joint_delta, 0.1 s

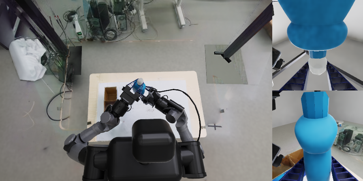R joints -7 -21 13 -130 -52 45 -115, 412 -3 355, 65 75 -15, 75 -66 -3, 49. L joints -17 41 -35 -136 144 -20 23, 408 -4 492, 75 -64 19, 64 77 4, 37. Camera 57 41 1389, 31 -2 -95, -4 -100 1

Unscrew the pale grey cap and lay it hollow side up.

R500499501500500499501459 L531513512476495507498463
